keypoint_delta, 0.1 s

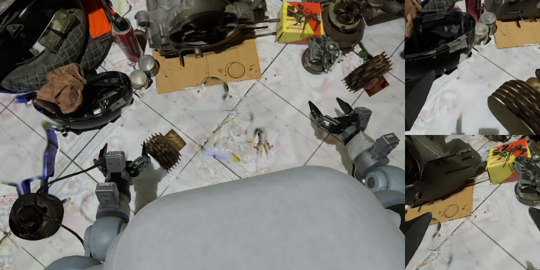R 345 977 272, -34 43 84, 91 36 19, 101. L -212 964 146, -3 59 81, 100 -1 5, 101. Camera 1186, 0 99 17, 100 0 0

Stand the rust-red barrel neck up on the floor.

R517516499513476519504503496
